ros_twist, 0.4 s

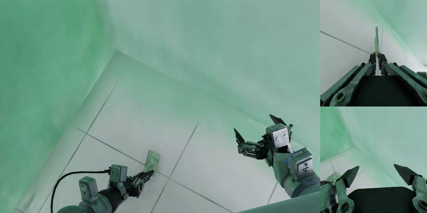R 302 -222 236, 81 11 -58, 14 -99 1, 101. L 259 63 46, 35 -73 -58, -39 -68 62, 7. Camera 116 67 1201, 28 -7 -96, -23 -97 0

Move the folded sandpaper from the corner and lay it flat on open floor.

right_twist: {linear: {x: 0.000, y: 0.000, z: 0.000}, angular: {x: 0.00, y: 0.00, z: 0.00}}
right_gripper: {position: 0.101}
left_twist: {linear: {x: -0.073, y: -0.002, z: -0.019}, angular: {x: -0.07, y: 0.02, z: -0.07}}
left_gripper: {position: 0.001}
